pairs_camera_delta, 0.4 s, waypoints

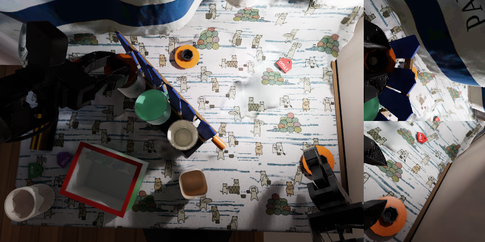R 344 95 559, 29 -48 82, 64 74 21, 56. L -149 -131 514, 48 -47 74, 78 62 -11, 38. Camera 691, -1 -15 -99

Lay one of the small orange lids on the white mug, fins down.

R: position x=+48 y=+32 z=+38 rotation rx=-7.6 ry=+18.7 rz=-3.6 grip=-1 | L: position x=+0 y=+0 z=+0 grip=-38
